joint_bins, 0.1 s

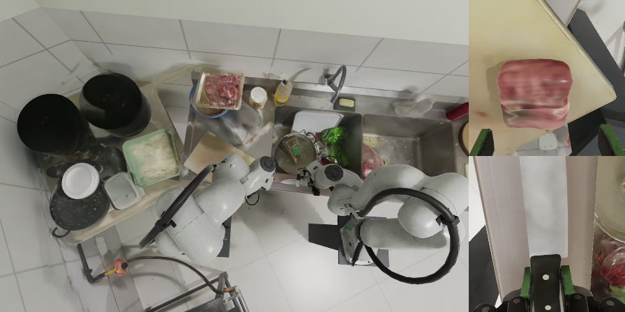R joints -1 6 39 -168 -26 170 -20, 222 -159 13, -1 -2 -100, 100 -5 -1, 27. L joints -28 -11 -20 -167 1 139 20, 186 207 69, -14 27 -95, -92 -40 2, 90. Camera 17 229 1473, 22 1 -98, 6 -100 0

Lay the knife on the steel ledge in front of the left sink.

127 128 128 128 129 128 127 0 129 128 127 128 128 128 128 254
